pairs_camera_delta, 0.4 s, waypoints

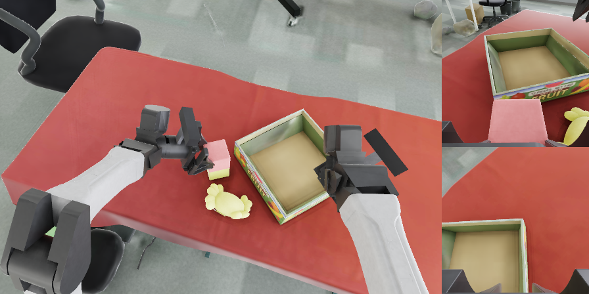R 264 84 669, 50 2 87, 48 83 -30, 40. L -29 29 775, 88 3 48, 24 83 -50, 50. Camera 770, 0 -51 -86

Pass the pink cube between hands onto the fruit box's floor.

R: position x=-1 y=+0 z=+1 rotation rx=-0.5 ry=+0.1 rz=-0.4 grip=-1 | L: position x=-3 y=-3 z=-4 rotation rx=+0.0 ry=-0.2 rz=-0.3 grip=-42
